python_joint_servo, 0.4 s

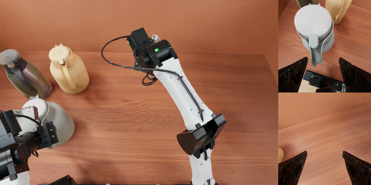R joints 32 123 138 -83 27 47, 442 -69 269, 53 -21 -82, -36 -93 1, 93. L joints 26 47 61 -71 6 7, 181 320 243, 53 14 -83, 30 -95 3, 75. Camera 0 7 840, 50 -2 -87, 0 -100 2
right.servo_j([0.556, 2.149, 2.414, -1.441, 0.468, 0.816])
right.gripper.move(0.093)
left.servo_j([0.454, 0.827, 1.070, -1.247, 0.113, 0.117])
left.gripper.move(0.075)

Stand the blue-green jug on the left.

right.gripper.move(0.094)
left.servo_j([0.466, 0.842, 1.178, -1.340, 0.081, 0.125])
